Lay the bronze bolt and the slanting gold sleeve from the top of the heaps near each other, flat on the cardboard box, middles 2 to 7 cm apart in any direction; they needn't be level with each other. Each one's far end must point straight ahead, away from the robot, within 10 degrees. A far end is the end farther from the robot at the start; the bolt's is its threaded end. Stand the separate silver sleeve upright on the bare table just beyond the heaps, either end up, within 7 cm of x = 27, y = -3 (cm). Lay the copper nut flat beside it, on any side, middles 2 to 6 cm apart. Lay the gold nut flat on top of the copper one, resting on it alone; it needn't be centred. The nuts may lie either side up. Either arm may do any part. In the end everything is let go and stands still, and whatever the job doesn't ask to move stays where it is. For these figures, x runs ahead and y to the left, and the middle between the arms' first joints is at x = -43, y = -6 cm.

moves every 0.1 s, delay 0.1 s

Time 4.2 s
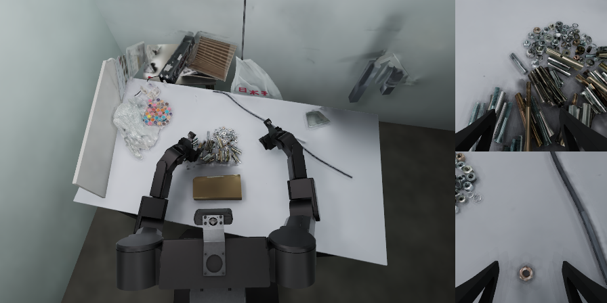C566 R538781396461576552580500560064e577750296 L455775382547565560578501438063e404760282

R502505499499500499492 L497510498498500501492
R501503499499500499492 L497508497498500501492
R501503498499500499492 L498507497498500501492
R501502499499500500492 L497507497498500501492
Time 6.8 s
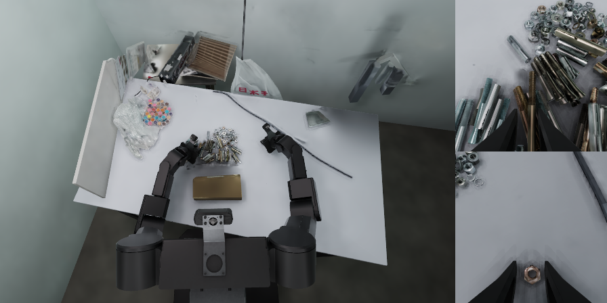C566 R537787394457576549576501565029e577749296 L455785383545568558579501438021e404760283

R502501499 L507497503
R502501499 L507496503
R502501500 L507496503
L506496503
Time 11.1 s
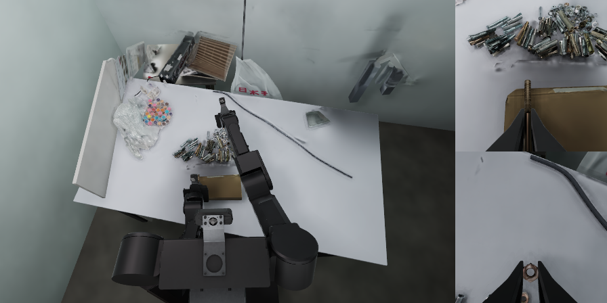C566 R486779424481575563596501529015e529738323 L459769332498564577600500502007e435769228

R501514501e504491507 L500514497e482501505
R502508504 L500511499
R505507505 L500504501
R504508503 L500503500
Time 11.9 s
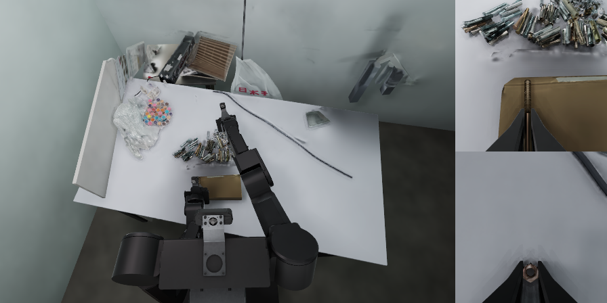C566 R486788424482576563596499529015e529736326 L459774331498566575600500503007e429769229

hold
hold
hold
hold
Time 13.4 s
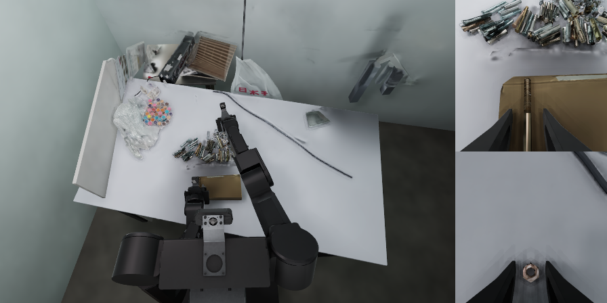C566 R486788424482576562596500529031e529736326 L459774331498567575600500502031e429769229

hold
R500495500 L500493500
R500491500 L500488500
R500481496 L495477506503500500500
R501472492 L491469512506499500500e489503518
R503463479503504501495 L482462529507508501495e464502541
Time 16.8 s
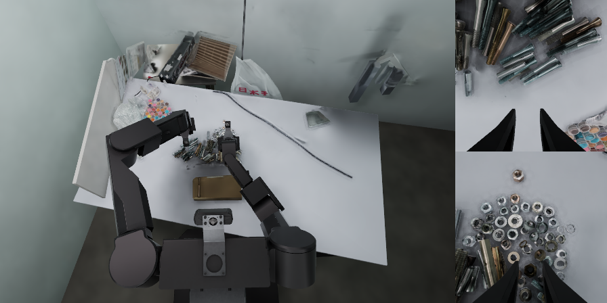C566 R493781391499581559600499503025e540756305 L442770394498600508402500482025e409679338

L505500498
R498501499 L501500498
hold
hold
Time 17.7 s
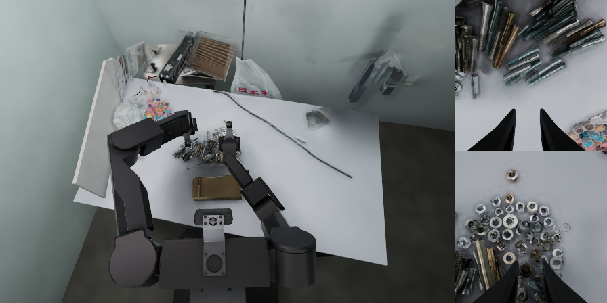C566 R494781391501580559600499499025e540756305 L444769394498600508401499484025e410678339

R493510498499505501500
R498510499499503500500
R499512497e501499502
R501511498e504498502
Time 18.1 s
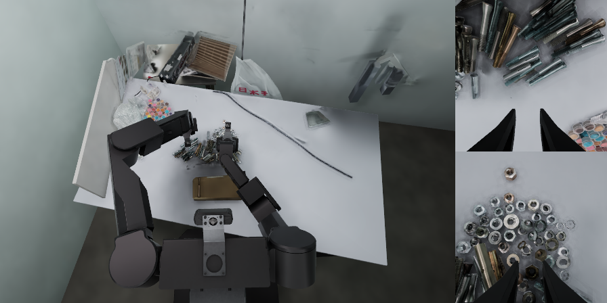C566 R492783391503580559600501493025e537756305 L444769394498600508401499484025e410678339

R500509499
R504506500
R503505500
R502503500
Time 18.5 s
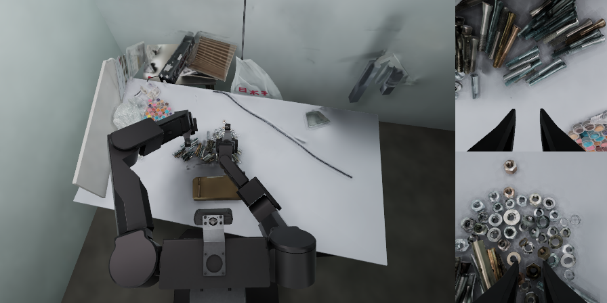C566 R492785391503581559600500494025e537756305 L444769394498600508401499484025e410678339

R502503500
R501502500
R501502500
R501502500
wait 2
R501501500500500500495
R501501500500500500495
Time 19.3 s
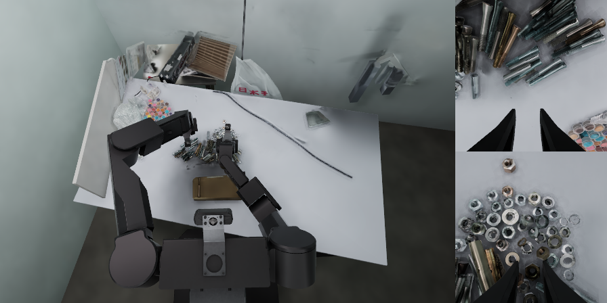C566 R492786391504581559600500493023e537756305 L444769394498600508401499484025e410678339

R501500500500500500492
R500500500500500500492
R500500500500500500493
R500499500500500500494
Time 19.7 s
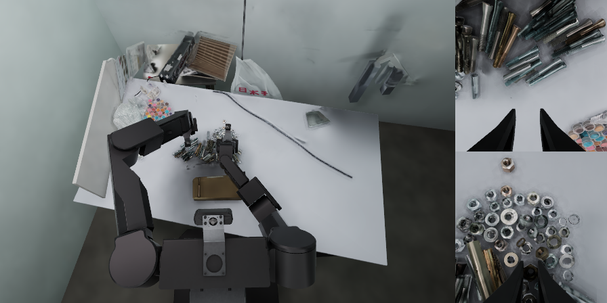C566 R492786391504581559600500493014e537756305 L444769394498600508401499484025e410678339

R500499500500500500495
R500499500500500500495
R500494500500500500506
R500488500
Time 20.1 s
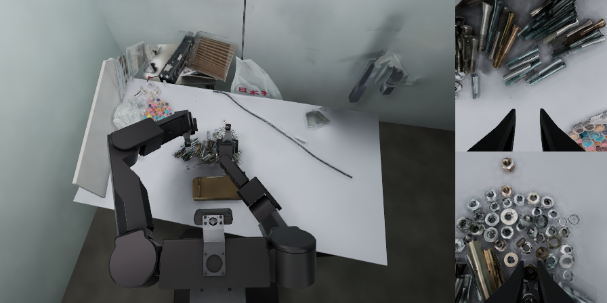C566 R492786391504581558600500493014e538755305 L444769394498600508401499484025e410678339

R499476502
R499464504
R493463532504490501500
R489473556504481501500
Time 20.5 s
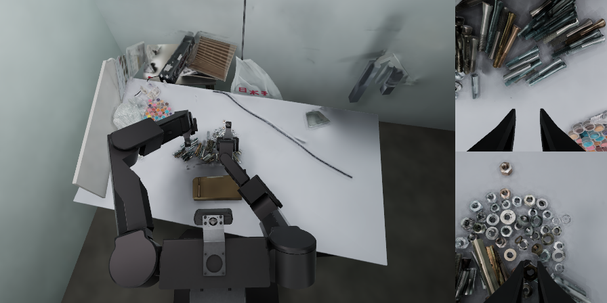C566 R491780391502583556600500497014e539752309 L444769394498600508401499484025e410678339

R498488563502482499500
R505503559499484498500
R509520540497491498500
R510528526497497498500
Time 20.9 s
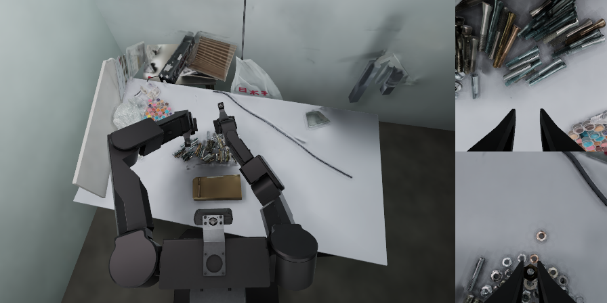C566 R486773414484579559596499526014e539740323 L444769394498600508401499484025e410678339

R502527508496498500500
R498521499496500500500
R494506499
R493499500
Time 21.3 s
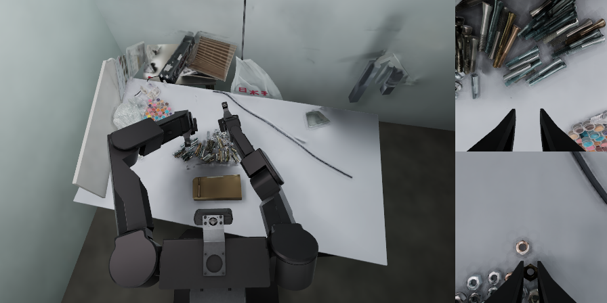C566 R490783419485581556596498528014e538735326 L444769394498600508401499484025e410678339

R493498500
R494498500
R493497500
R493497500
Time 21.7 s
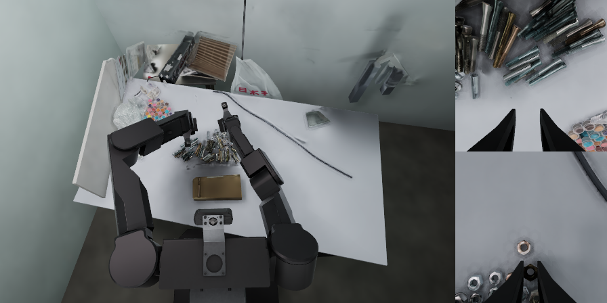C566 R490783419485581556596498528014e538735326 L444769394498600508401499484025e410678339

R495497500
R497498501
R500498501
hold
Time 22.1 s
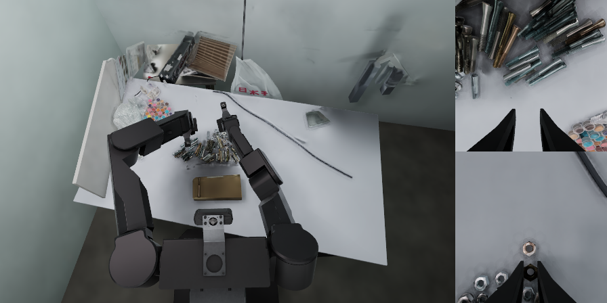C566 R488783419484581556596499529014e537735327 L444769394498600508401499484025e410678339

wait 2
R497501506
R495502512
R496505513
R499508511
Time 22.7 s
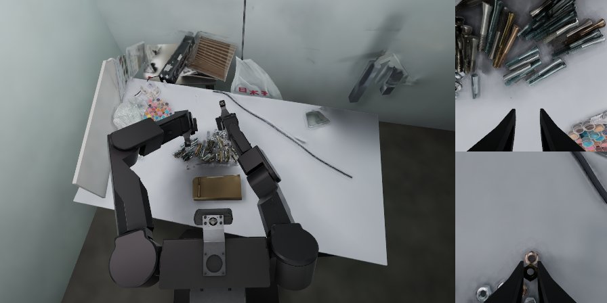C566 R486782422483580557596499529014e535732329 L444769394498600508401499484025e410678339

R503513504
R505515499498502499500
R503510498
R501506497
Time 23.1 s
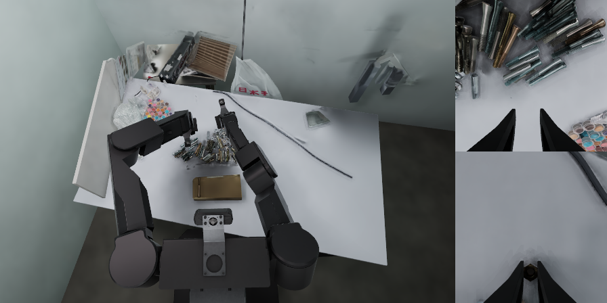C566 R486784425484580557596499529014e531728331 L444769394498600508401499484025e410678339

R500504498
R500503499
R500503498
R501504498
R500502499
R500502499
R500502499
R500502499
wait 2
R500501499499500500519
R500501499499500500519
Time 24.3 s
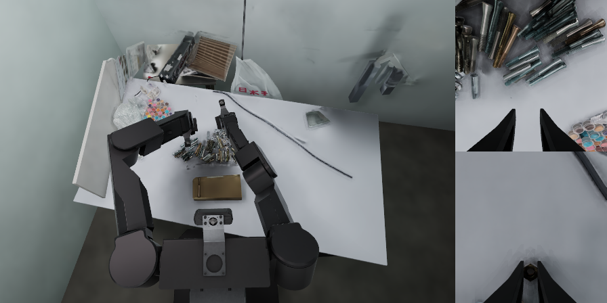C566 R486785424484581557596499528017e531728331 L444769394498600508401499484025e410678339

R500500500500500500512
hold
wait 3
R500494500
R500489500
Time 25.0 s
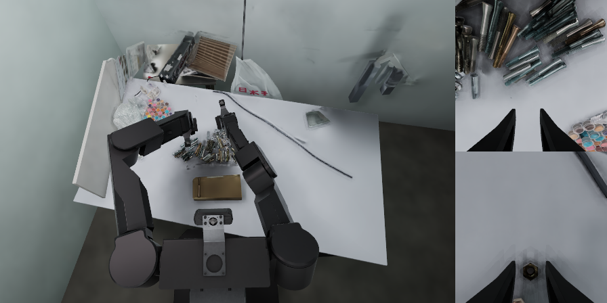C566 R486785424484581556596499528031e531728331 L444769394498600508401499484025e410678339

R500478497
R500469493
R500466476507499501496
R498467460511498502500
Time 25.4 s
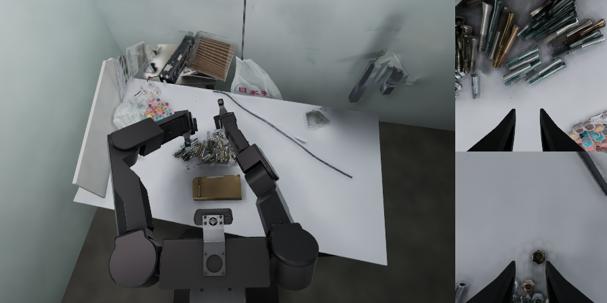C566 R485779420484582554596500527031e534733327 L444769394498600508401499484025e410678339

R489478444513495503500
R485483438515495503500
R485485445513495504500
R488487453511495503500
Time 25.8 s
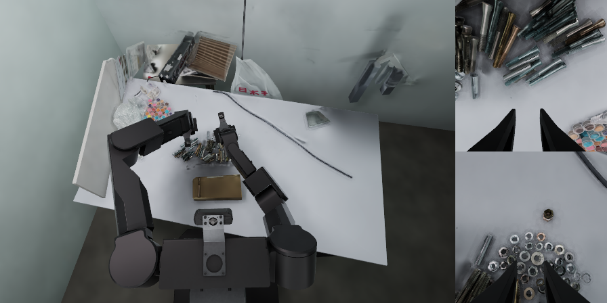C566 R484774399480574564596501528028e544750312 L444769394498600508401499484025e410678339

R495497472508497501500
R496509483505498500500
R499515492
R501515495
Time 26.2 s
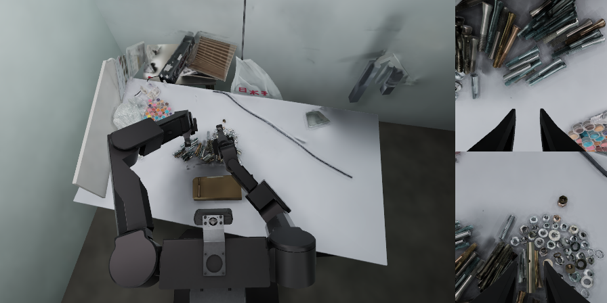C566 R481774389476567570595502531028e547756302 L444769394498600508401499484025e410678339

R502509499
R501506499
R501504498
R501504498
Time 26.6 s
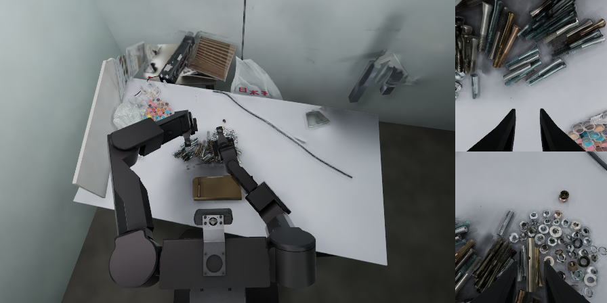C566 R482776389476567571595501531028e547757301 L444769394498600508401499484025e410678339

R500504498
R501504498
R502503499
R503503500
R502501500
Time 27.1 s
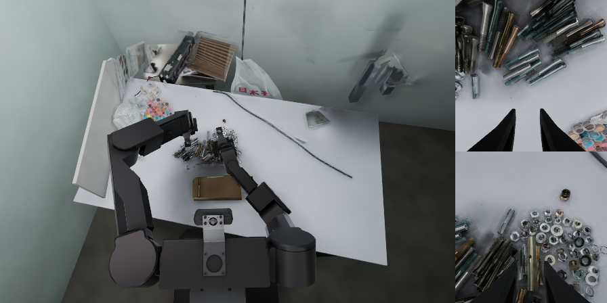C566 R482777388476567570595501531028e547757301 L444769394498600508401499484025e410678339

hold
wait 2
R499503503
R497506505500499500500
R497509505
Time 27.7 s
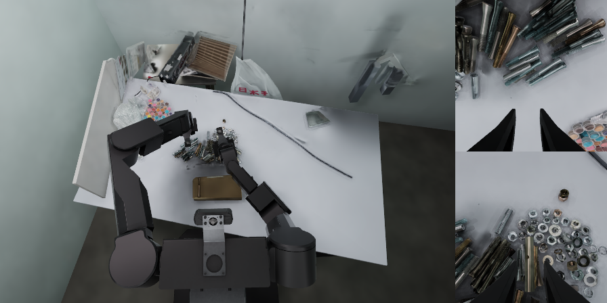C566 R482778389477567571595499531028e547757301 L444769394498600508401499484025e410678339

R497508505
R496505504
R496504503
R495502502
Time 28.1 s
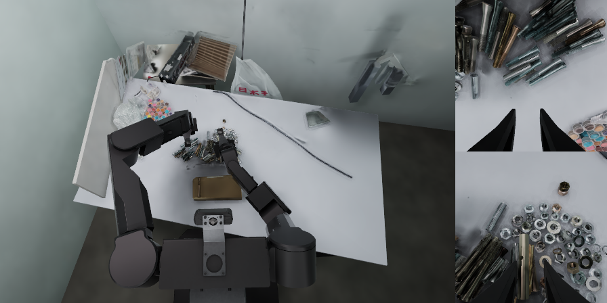C566 R483782390478567571595498531028e547757301 L444769394498600508401499484025e410678339

R495502501
R494500500
R494499500
R494499500
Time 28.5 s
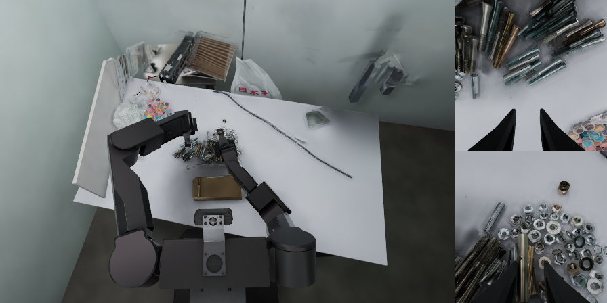C566 R483783390478567571595498531028e547757301 L444769394498600508401499484025e410678339

R494499500
R494499500
R496499501
R498499501
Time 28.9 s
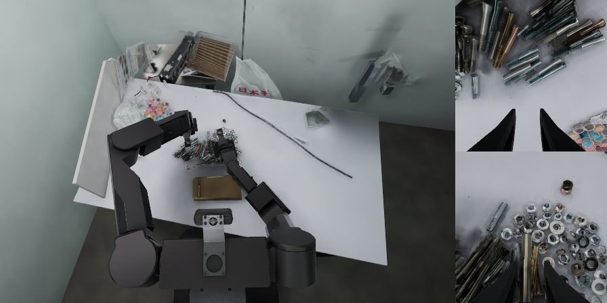C566 R482783390477567570595499532028e547757301 L444769394498600508401499484025e410678339

hold
R499498501
R500498501
R500498501
R500498501
R500498501
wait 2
